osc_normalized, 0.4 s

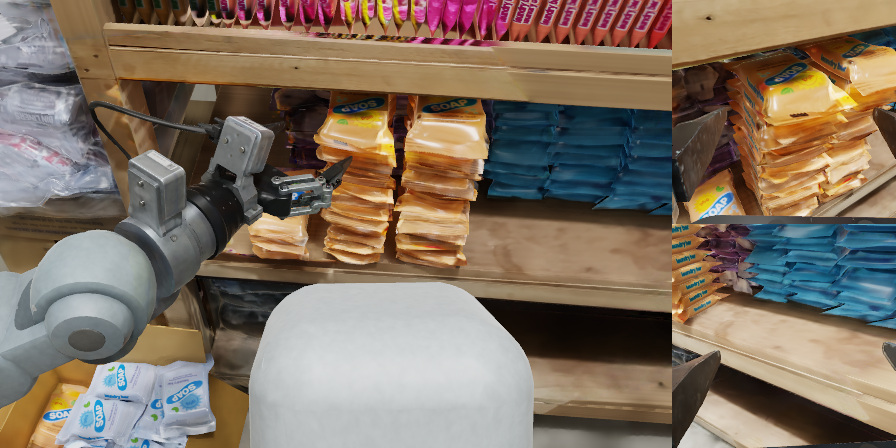R 303 -440 114, 88 40 -26, 41 -91 -2, 101. L 390 45 300, 78 -59 -19, -60 -80 0, 91. Camera -140 33 800, 64 -1 -77, -2 -100 0

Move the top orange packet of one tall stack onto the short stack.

[0.000, 0.000, 0.000, 0.000, 0.000, 0.000, -1.00, 0.007, -0.051, 0.018, 0.002, -0.014, -0.013, -0.77]
